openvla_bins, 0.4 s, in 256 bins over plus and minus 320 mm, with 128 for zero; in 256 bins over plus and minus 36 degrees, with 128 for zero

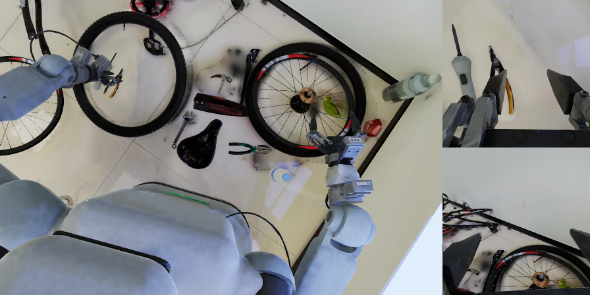R 297 -99 689, 1 -94 33, 100 1 1, 101. L -448 -300 1098, 26 -19 95, 77 63 -9, 49. Camera 1204, 1 -5 -100

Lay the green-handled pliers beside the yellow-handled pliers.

128 128 128 128 128 128 255 134 131 122 130 130 136 126
